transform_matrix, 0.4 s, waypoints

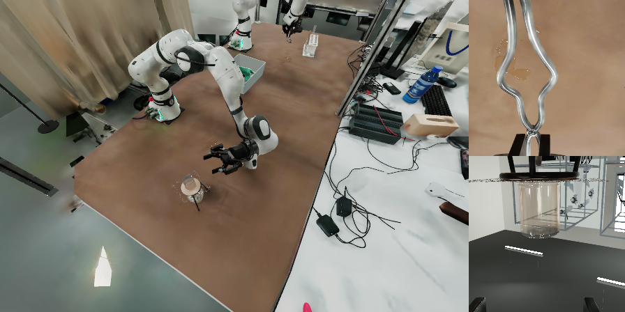R 558 -838 219, -48 -87 15, 88 -48 0, 75. L 421 450 215, -24 42 -87, -89 -45 2, 15. Camera 857 -1136 850, -30 50 -81, 87 50 -1
right matrix: -0.077 0.876 -0.476 0.558 -0.132 -0.482 -0.866 -0.838 -0.988 -0.004 0.153 0.219; gripper: 0.075
left matrix: 0.381 -0.894 -0.237 0.421 -0.787 -0.448 0.425 0.450 -0.486 0.025 -0.874 0.215; gripper: 0.015

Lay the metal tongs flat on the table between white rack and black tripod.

left matrix: -0.095 -0.994 0.053 0.485 -0.861 0.109 0.496 0.323 -0.499 0.001 -0.867 0.210; gripper: 0.000
